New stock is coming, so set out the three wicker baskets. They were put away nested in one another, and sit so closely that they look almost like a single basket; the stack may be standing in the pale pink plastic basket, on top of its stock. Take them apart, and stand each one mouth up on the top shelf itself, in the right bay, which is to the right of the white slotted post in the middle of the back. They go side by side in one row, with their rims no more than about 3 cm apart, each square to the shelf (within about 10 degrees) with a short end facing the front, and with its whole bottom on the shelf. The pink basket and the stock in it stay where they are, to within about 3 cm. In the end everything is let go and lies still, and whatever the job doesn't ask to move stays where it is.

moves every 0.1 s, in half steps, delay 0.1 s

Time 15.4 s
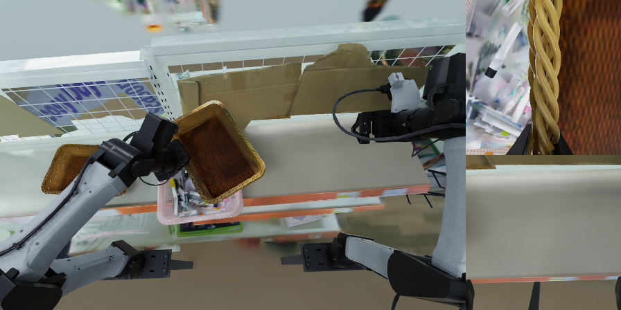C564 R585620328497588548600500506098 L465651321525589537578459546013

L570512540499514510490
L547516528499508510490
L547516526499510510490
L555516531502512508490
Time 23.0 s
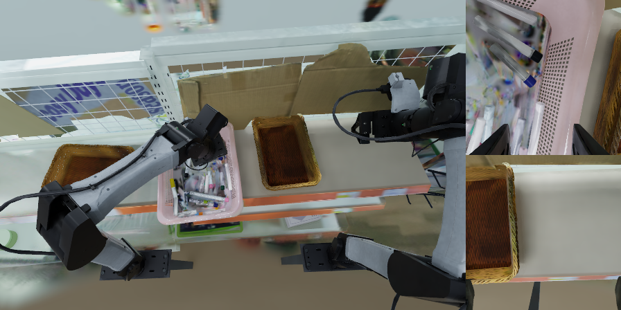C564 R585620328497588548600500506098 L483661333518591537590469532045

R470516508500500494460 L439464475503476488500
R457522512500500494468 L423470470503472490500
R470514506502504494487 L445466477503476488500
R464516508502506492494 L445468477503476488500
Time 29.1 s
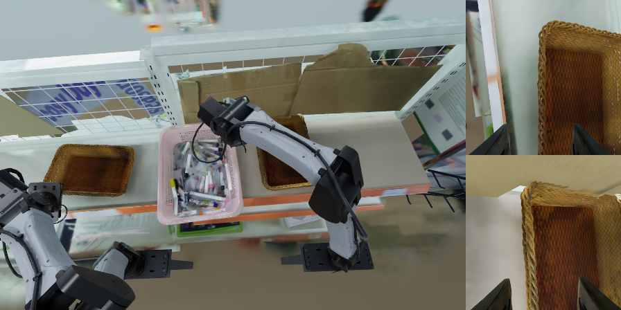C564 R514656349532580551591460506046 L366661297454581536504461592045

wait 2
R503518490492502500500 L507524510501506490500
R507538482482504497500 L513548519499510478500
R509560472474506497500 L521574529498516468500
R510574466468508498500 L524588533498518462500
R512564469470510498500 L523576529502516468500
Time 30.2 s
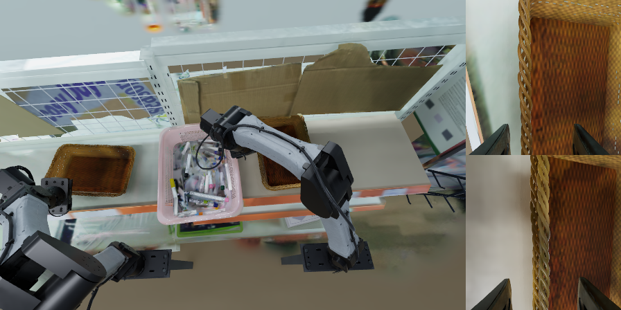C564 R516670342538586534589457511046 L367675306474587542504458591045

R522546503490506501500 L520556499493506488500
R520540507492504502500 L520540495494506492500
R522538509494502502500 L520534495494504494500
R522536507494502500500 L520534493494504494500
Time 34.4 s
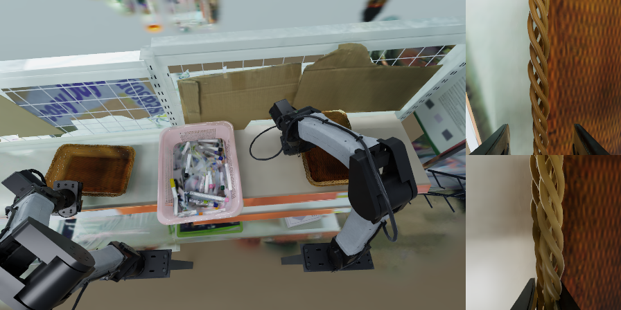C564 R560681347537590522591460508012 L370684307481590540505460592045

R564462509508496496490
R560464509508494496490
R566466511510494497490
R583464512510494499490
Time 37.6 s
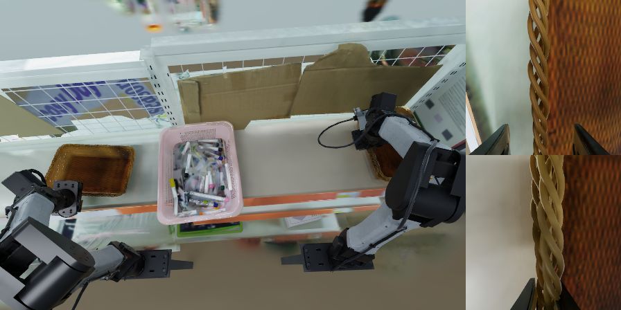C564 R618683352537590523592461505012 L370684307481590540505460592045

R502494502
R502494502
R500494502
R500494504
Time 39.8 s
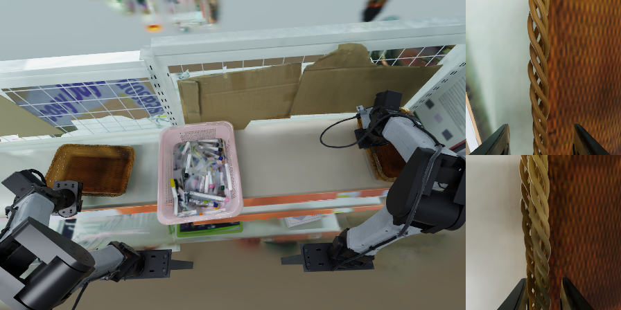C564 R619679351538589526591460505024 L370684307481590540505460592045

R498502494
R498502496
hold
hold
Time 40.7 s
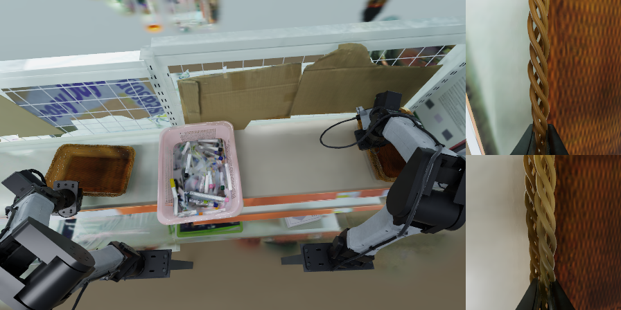C564 R619679350537590524592460506008 L370684307481590540505460592009

R500500500500500500492 L500500500498500500492
L498500500500500500492
R502492504 L496492502
R502484506 L496484506
R503462510 L494462508
R507440514 L492440508
R505416514506500498492 L492398508
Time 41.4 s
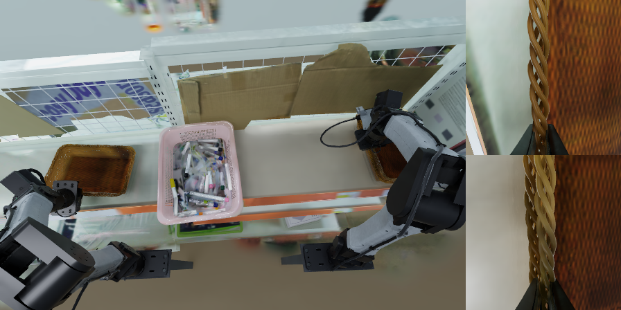C564 R618678349535591521592462507008 L370683306483591539504461592009

R505398514510500495492 L492362506506500508492
R505416514512500495492 L481360513509500514492
R507442518514500493492 L475382519513500517492
R507470516508500494492 L481418513509500510492
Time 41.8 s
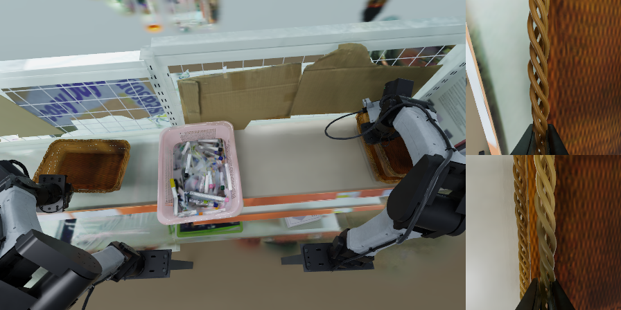C564 R618667349535591522593463507008 L371668305484591537503463593009

R505482512506500496492 L490436509506500508492
R505482512506500496492 L489440511506500508492
R505482512506500496492 L488442509506500508492
R505482512506500496492 L488446509506500508492
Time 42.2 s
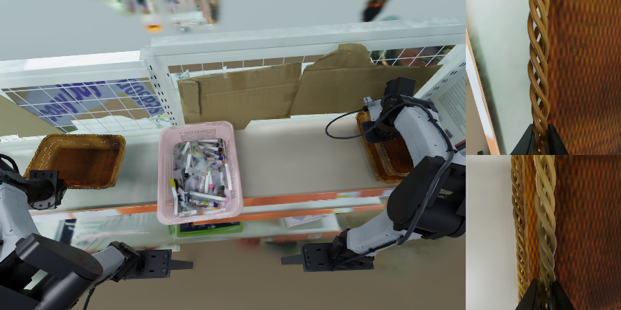C564 R618666349535591522592463507008 L371662306484591537503463593009

R505486510 L488450509506500508492
R504490506 L488452509506500508492
R504494502 L490452507506500508492
R502494502 L490458507506500508492
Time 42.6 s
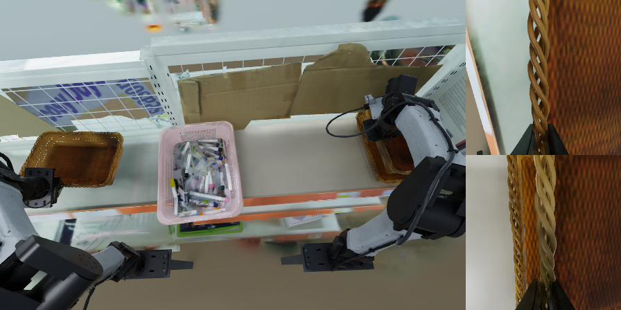C564 R618665350536590524592462506008 L371659306484591538503462593009

R502496502 L490464507506500508492
R502496500 L492468508506500506492
R502496500 L492468508506500506492
L492468508506500508492
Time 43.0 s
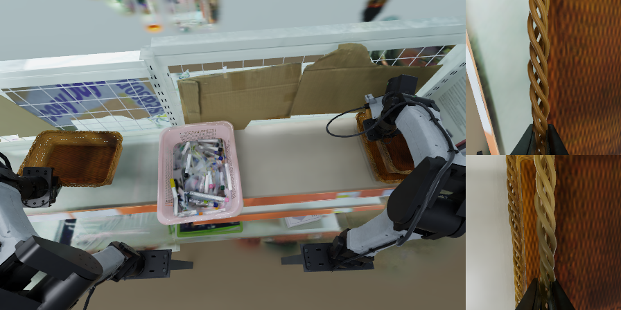C564 R618664350536590525592462506008 L370658306483591538503462592009

L490466507506500508492
L492472506504500506492
L496482502
L500492500
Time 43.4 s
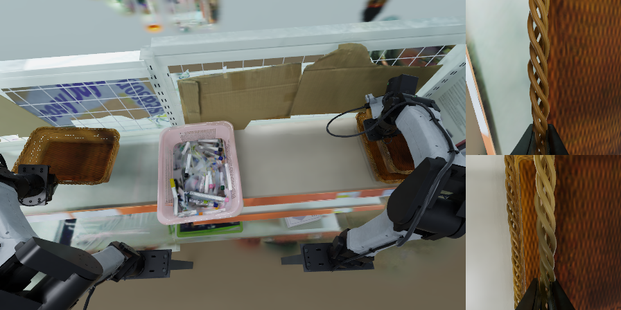C564 R618664350536590525592461506008 L369654307481590539504461592009

hold
hold
hold
hold
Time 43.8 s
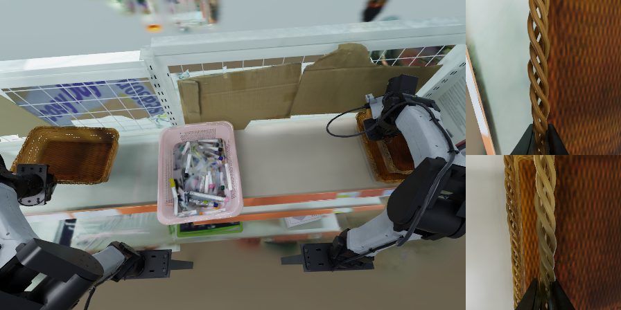C564 R618664350536590525592461506008 L369654307481590540504460592009

hold
R470500498 L526498499500508500492
R440500497 L554498499500518500492
R438502495 L554500499500518500492
R427510486 L562512495498520498492
R423520476492506502492 L575528492494524494492
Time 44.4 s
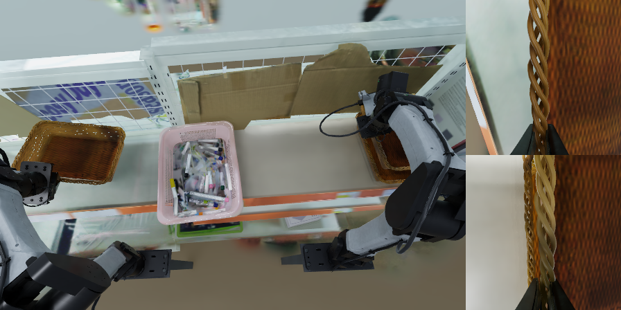C564 R612661353537588529591460506008 L375650307480588542511459591009

R411526471490506501492 L589530490492528494492
R431526474492506502492 L564526493494522494492
R435524475492508502492 L562524493494522496492
R431522472492508502492 L570528494494524494492
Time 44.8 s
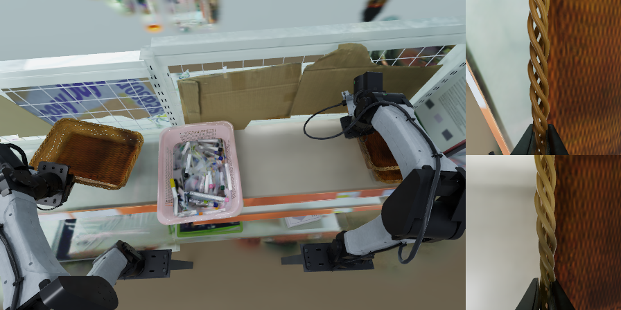C564 R599661352537589528591460507008 L386650307485588544521459589009

R415522474492506500492 L586530492492530494492
R437520479494506500492 L562526493494520496492
R439518479496508500492 L562528493492518496492
R435518479494508498492 L568530493492518494492
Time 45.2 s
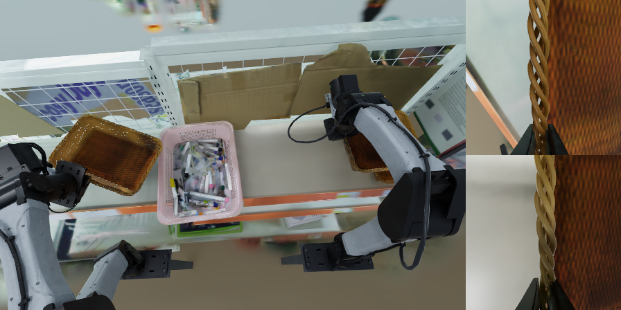C564 R587662350536589528592461507008 L398649307491588546534459585009

R419518480494506498492 L581530492490522493492
R439516487496506500492 L557528491492514496492
R452538494496508498492 L558528493490512495492
R456566492492508496492 L566530493490514497492
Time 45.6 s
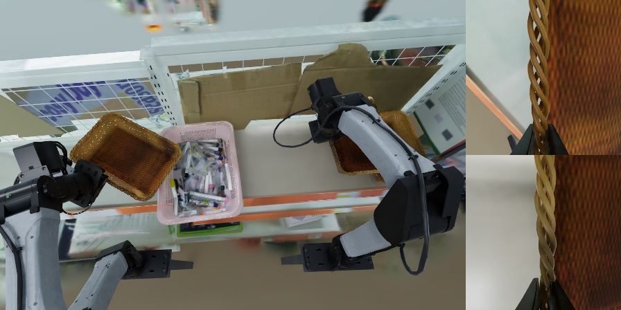C564 R575661349535589529592461507008 L409649308498588547545458579009

R449584487490506495492 L578532494490518497492
R467602482488506495492 L576530496490518497492
R487610477488506495492 L570530500490514497492
R501608478486504493492 L562530503490512499492
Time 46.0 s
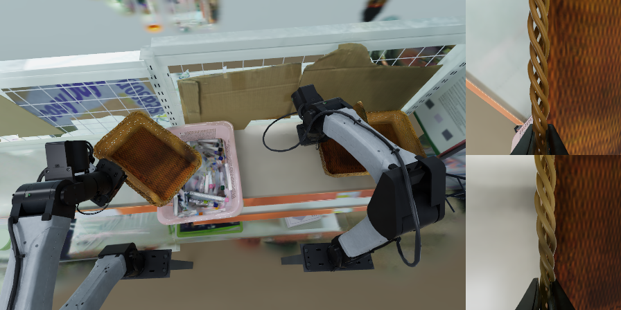C564 R568668350535589530592462504008 L423649308506588547557458571009

R503592478486502493492 L546530504490506501492
R503568476484500493492 L534528508490504501492
R503550476486498493492 L528528509492502502492
R503542476486498493492 L525522511494502502492
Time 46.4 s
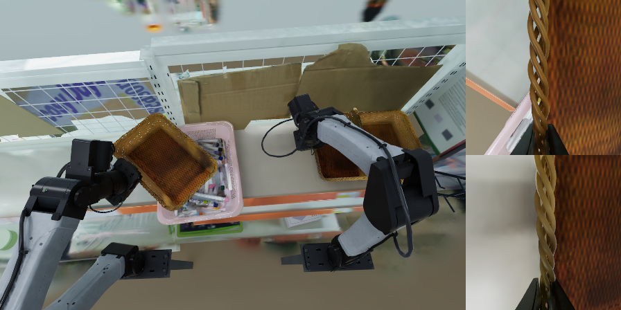C564 R568676350536589529592462503008 L433650308511589544562459567009

R503540476486498493492 L522520509494502502492
R503540476486500493492 L516520509494502504492
R503540476486500493492 L513516511
R503534480488500495492 L513514511498502504492
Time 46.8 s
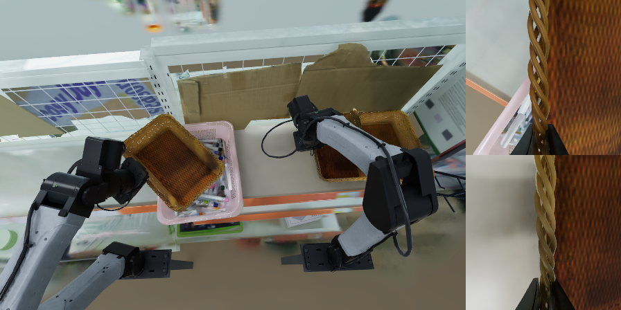C564 R568678349536589528592461504008 L437651309512590543565460565009

R503520486492500498492 L513512511498502502492
R502506494 L513512513
L509512510
L503510510
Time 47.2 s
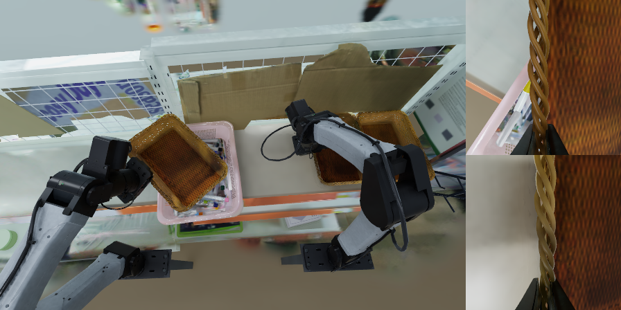C564 R568681347537589525592460505008 L439652309513590542566460564009

L499510510
L497510510
L499510510
L499510510
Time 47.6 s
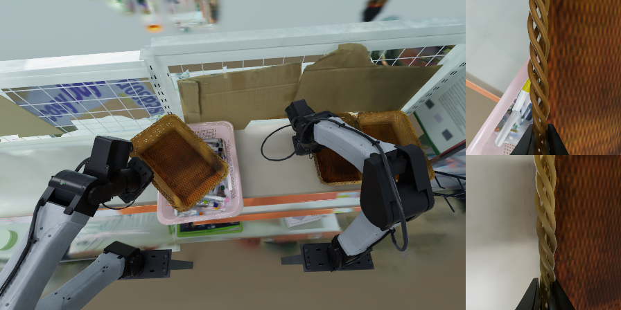C564 R568681347537589525592460505008 L440652309513590542566460564009

L498508506
L498506502
hold
hold
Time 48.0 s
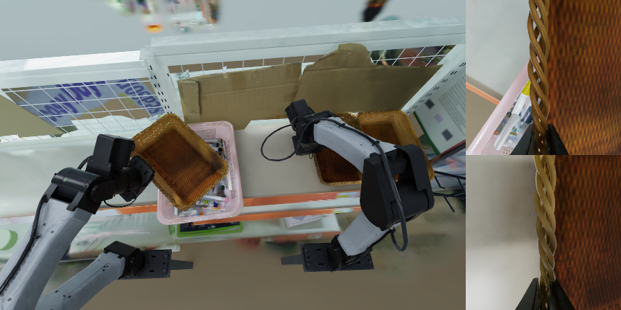C564 R568681347537589525592460505008 L439653310512590542566461565009

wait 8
R500500500500500500514
R500500500500500500508
R500500500500500500505
hold
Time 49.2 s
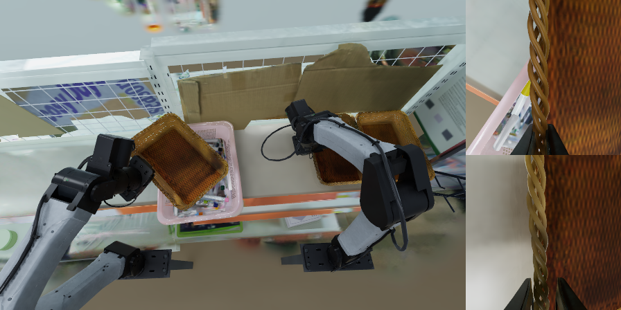C564 R569681347538589525591460505017 L439653311512590542566461565009

hold
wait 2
R496472498 L528500507500510500492
R494442498 L553500517500516500492
R492432508 L553498517500516500492
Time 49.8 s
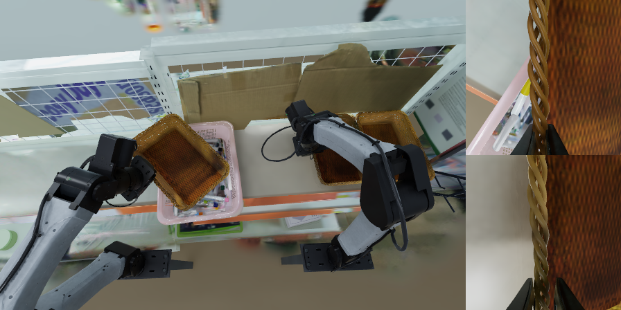C564 R569681345539590521591459507016 L442654311513590541568462563009

R487410523516500505540 L557490521502516500492
R487396517516500507540 L565478527506516498492
R489382515516500507540 L578472536506520496492
R489400519518500507540 L561472529508514496492
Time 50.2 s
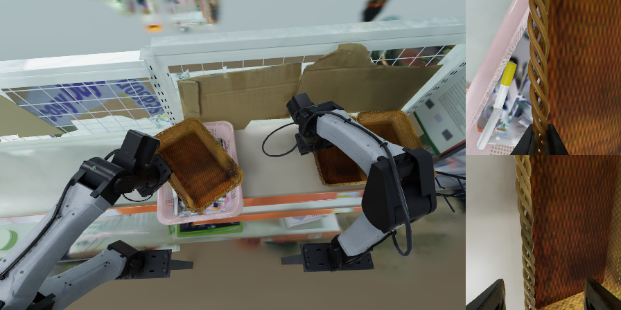C564 R569672344540590518590458508060 L452657313516592536575465556009

R500408508521498515532 L560472531508514496492
R514410493521496521512 L566472533506516496492
R521400481521494527500 L580472542506518494492
R519420485517494523500 L562474533506516494492
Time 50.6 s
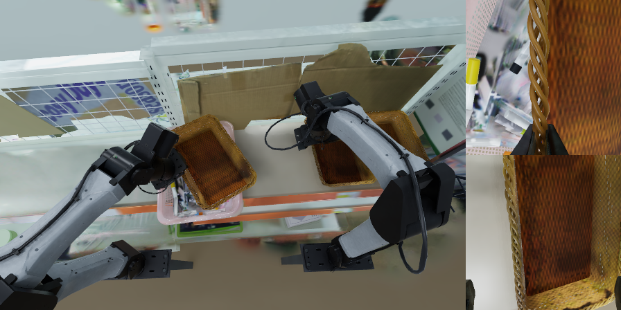C564 R571659343536590525592462504097 L462657317519592535580465549009

R517428483515492525500 L565474529506516494492
R519428479513490527500 L572472532506520494492
R527414475515490529500 L588472539506526494492
R515422485517490525500 L569474530506522494492
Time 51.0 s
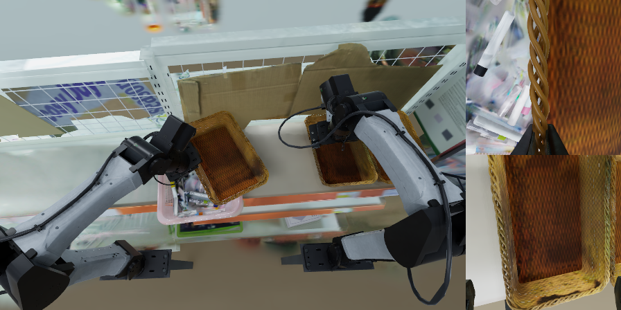C564 R576650339527592528596471502097 L471657322521592534583465543009

R513418489519488525500 L571474528504522494492
R515418481517486527500 L577472530504524494492
R523406475521488529500 L588472537504526494492
R511416485521486525500 L569478526504522494492
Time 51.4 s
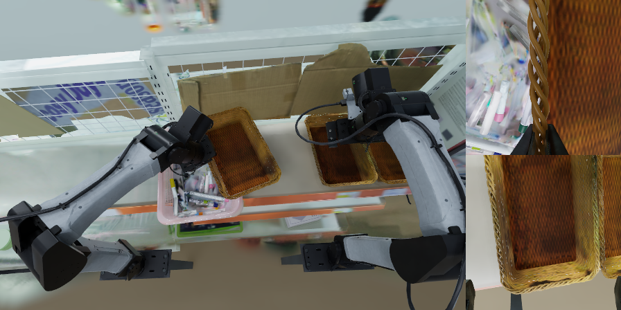C564 R582640334518593532598481501097 L481656328524591532587465535009

R507418484523484525500 L571478524502522494492
R511418483521484527500 L579474528502522494492
R519406475523484527500 L590474535502526492492
R507418486523484521500 L569480520502522494492
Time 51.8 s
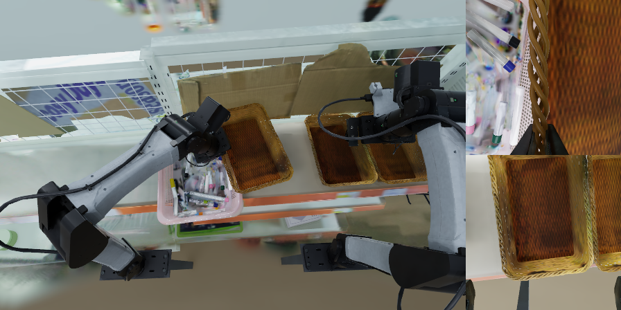C564 R588631330507593536600492500097 L492656333527591531589464528009

R490440497521482515500 L569482520502522494492
R480462503516484509500 L577480524502524496492
R484472503514488507500 L592482533502526494492
R488472501512492505500 L585508528500524494492
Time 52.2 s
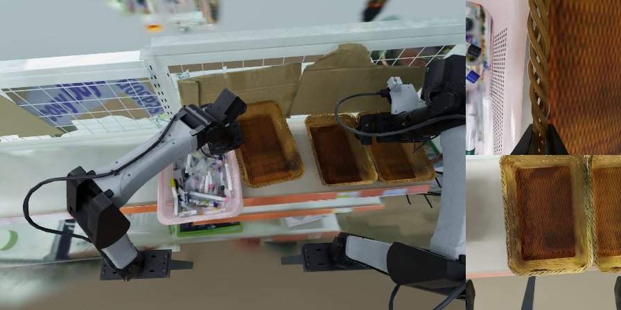C564 R589625329500592540600498504097 L502656338530591529591464520009

R490472501512494505500 L575528524500522494492
R492472502512494503500 L565538519500520496492
R494476500510496503500 L551548515500516494492
R496484500508496502500 L538552508502512492492
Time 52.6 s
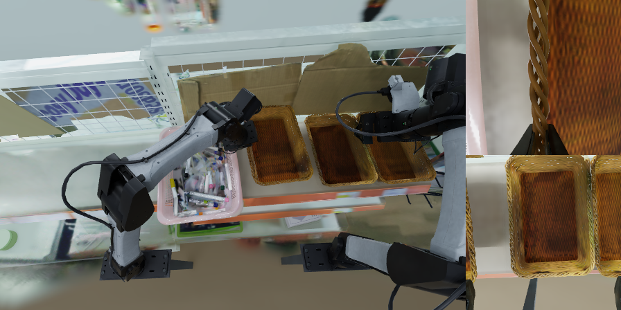C564 R588623329498590543600500506097 L511664343531592526593465514009

R498492500 L524554501500510494492
L511556489496508500492
L508552490494508502492
L508546490496508500492
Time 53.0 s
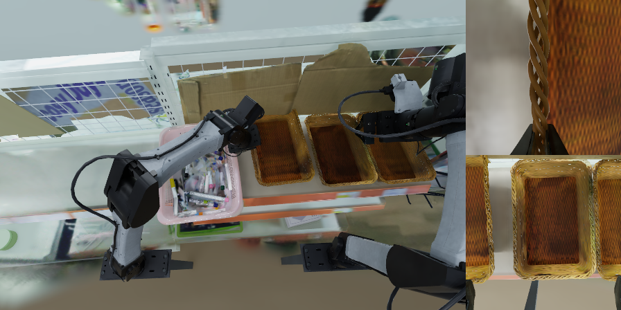C564 R588622329496589545600501507097 L514672345534590527592462511009

L508540492496508500492
L507536490496508500492
L508532490496508500492
L508528490496506500492
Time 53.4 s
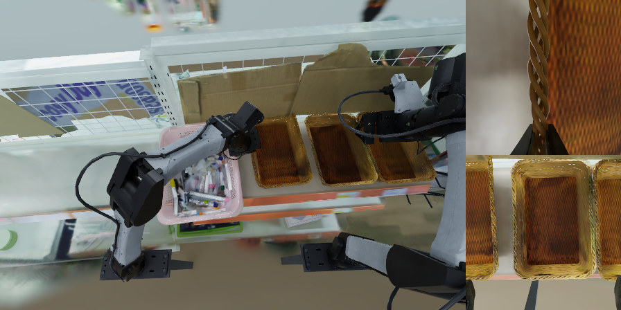C564 R588622329496589545600501507097 L515678345534590527592462511009

L508526490496506500492
L508526490496506500492
L508526490496506500492
L507522490496506500492
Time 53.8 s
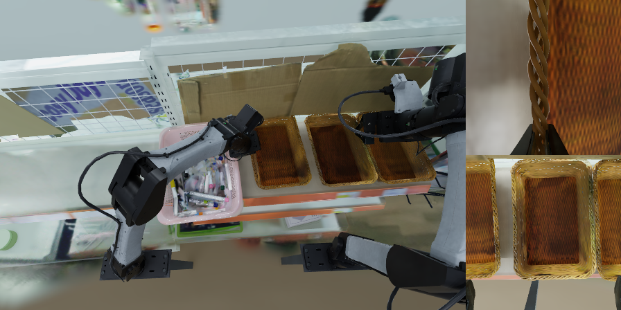C564 R588622329496589545600501507097 L515681345534590527592462511009

L507516490496506500492
L507510490496506500492
L508508490496506498492
L508508490496506498492
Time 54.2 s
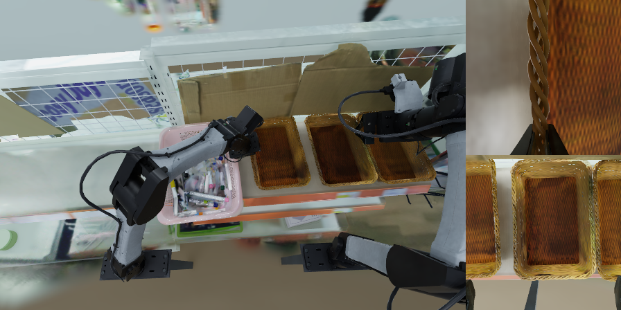C564 R588622329496589545600501507097 L515682345534590527592463511009

L508508490496506498492
L506508492498506500492
L506506494
L504502496
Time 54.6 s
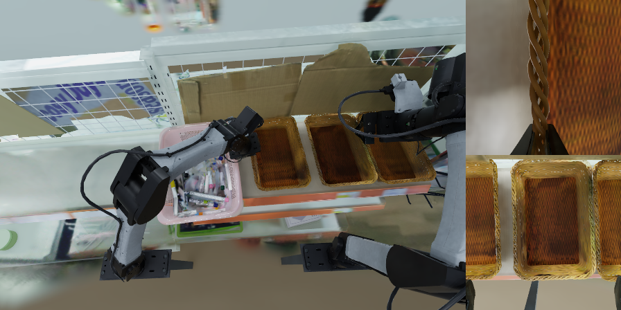C564 R588622329496589545600501507097 L515683345534590525592462510009

L502500496
hold
hold
hold
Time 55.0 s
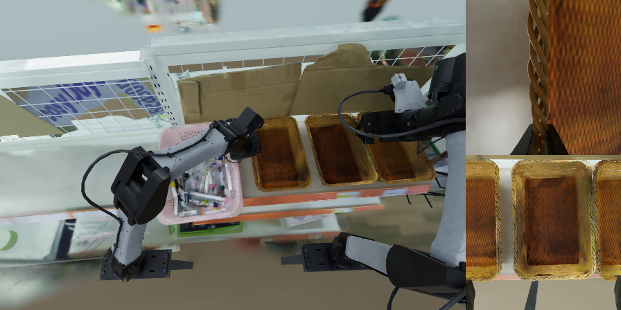C564 R588622329496589545600501507097 L516683344535590525592462509009

L506500500
L512500499
L518500499
L522500501
L524500505
L518498507
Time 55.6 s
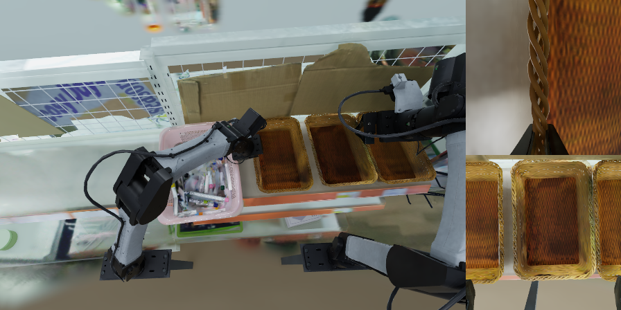C564 R588622329496589545600501507097 L518683343536590524592462507009

L510496507
L504494506
L502494506
L502494506
L504494506
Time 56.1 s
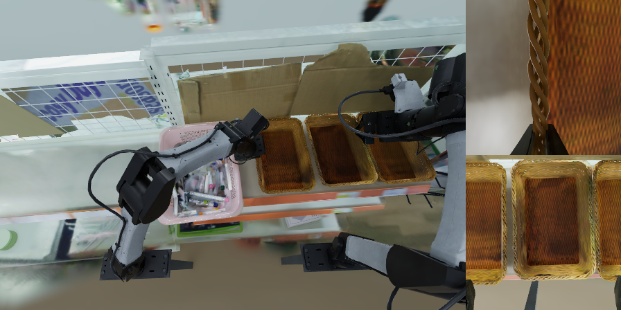C564 R588622329496589545600501507097 L520684343536590524592461507009

L502496506
L500496508
L498496506
L498496508
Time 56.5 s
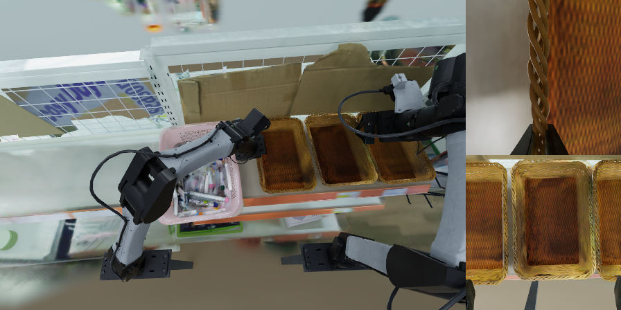C564 R588622329496589545600501507097 L520684343536590524592462507009

L498498506
L498498506
L498498504
L498498504
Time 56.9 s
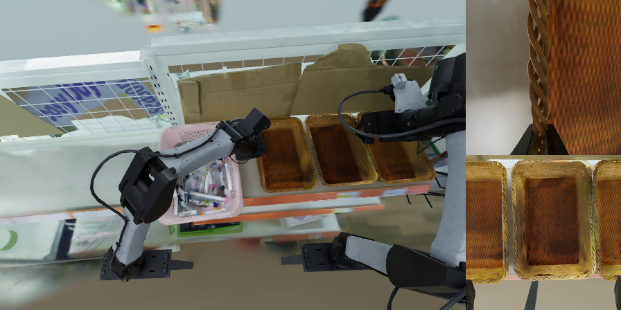C564 R588622329496589545600501507097 L520683343535590524592462508009

hold
hold
L500498502500500498524
L500498500500500498524
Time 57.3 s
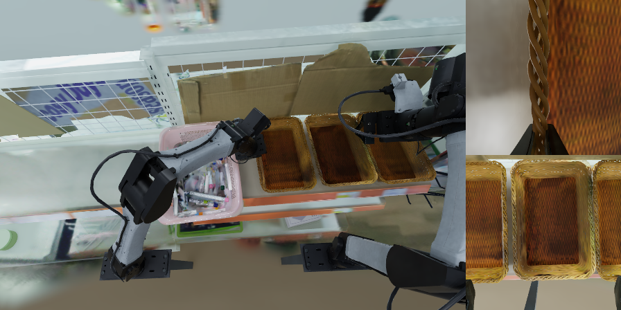C564 R588622329496589545600501507097 L520683343535590524592462508012

L500498500500500498517
hold
hold
hold
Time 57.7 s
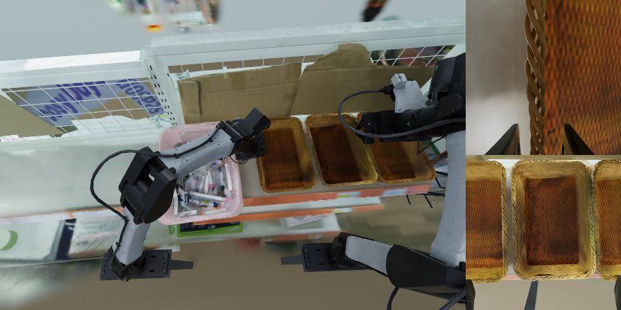C564 R588622329496589545600500507097 L520683344535590524592462508031

L498488498
L496476498
L492446498
L488414499
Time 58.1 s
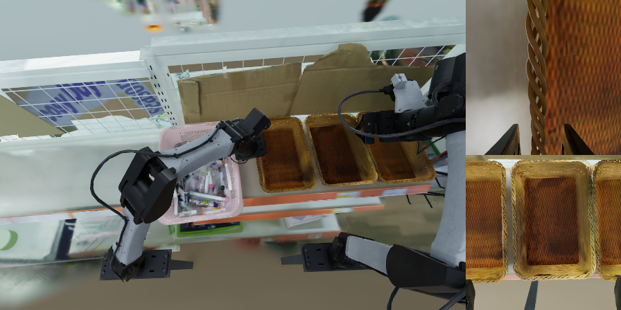C564 R588622329496589545600500507097 L520683343534591523593463509031

L480374501504500496540
L470344498508500494540
L448336489514500495540
L433344481518500499528
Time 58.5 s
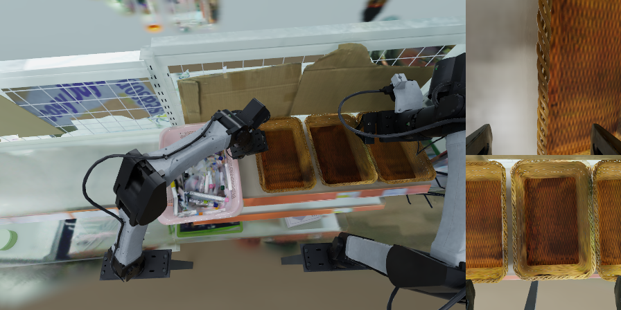C564 R588622329496589545600500507097 L515671340531593521594467511076

L413362470520498507516
L406380465519498513500
L400392465517498515500
L396402463517498517500
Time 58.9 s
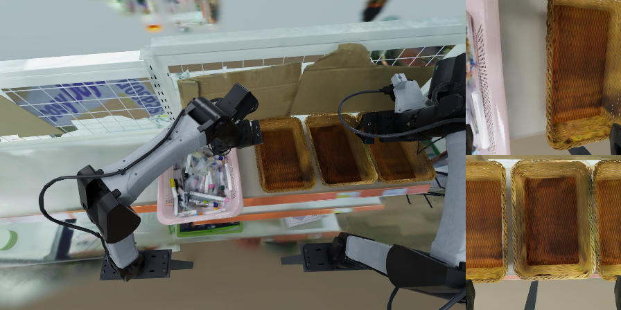C564 R588622329496589545600500507097 L504649334528592527594468510097

L425436480513498513500
L456462494512500509500
L476488501506500506500
L480498501502500506500
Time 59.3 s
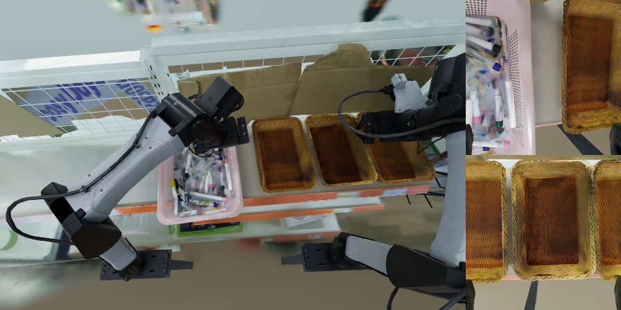C564 R588622329496589545600500507097 L495639331524591533595471509097

L482498499502502506500
L482496499502502506500
L486496499
L492494500
